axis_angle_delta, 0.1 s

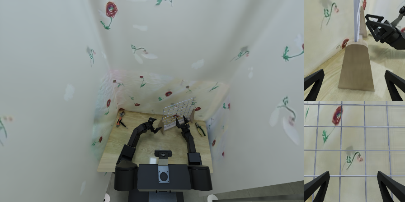R 548 -221 180, 79 34 50, 40 -92 0, 78. L 487 1 165, 46 -85 -27, -88 -47 0, 99. Camera -115 67 1217, 65 0 -76, 1 -100 1

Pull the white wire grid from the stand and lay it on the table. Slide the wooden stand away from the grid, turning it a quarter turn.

right position: 0.0 0.1 0.0; rotation: -0.69 -0.07 0.73 0.3; gripper: 7.7
left position: 0.2 -0.1 0.1; rotation: -0.44 0.54 0.72 0.3
